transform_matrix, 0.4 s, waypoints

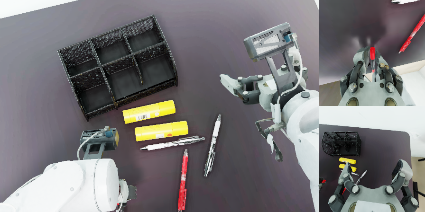R 461 -239 213, 82 12 -56, 14 -99 0, 121. L 314 57 46, 0 -14 -99, -21 -97 14, 13. Camera 221 0 914, 28 -8 -96, -26 -97 0
right matrix: 0.554 0.145 0.820 0.461 0.077 -0.989 0.123 -0.239 0.829 -0.005 -0.559 0.213; gripper: 0.121
left matrix: 0.979 -0.205 0.000 0.314 -0.203 -0.969 -0.140 0.057 0.029 0.137 -0.990 0.046; gripper: 0.013

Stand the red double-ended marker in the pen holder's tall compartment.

left matrix: 0.875 -0.322 0.363 0.426 -0.244 -0.938 -0.245 0.050 0.419 0.126 -0.899 0.166; gripper: 0.000
